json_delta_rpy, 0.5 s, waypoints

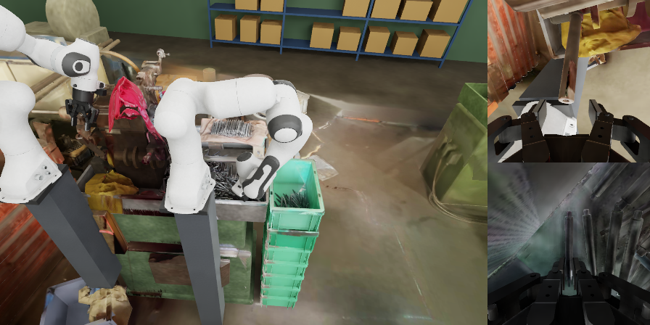R 176 -557 23, 0 -17 -99, 71 69 -12, 9. L 166 173 480, -31 27 -91, -20 -96 -21, 50. Camera -751 -565 1117, 75 5 -65, 7 -100 1

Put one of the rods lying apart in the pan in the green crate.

{"right": {"position": {"x": -8.1, "y": -12.8, "z": 157.0}, "rotation": {"roll": -0.7, "pitch": -0.9, "yaw": 1.3}, "grip": 0.00}, "left": {"rotation": {"roll": 0.0, "pitch": -0.1, "yaw": 0.0}}}
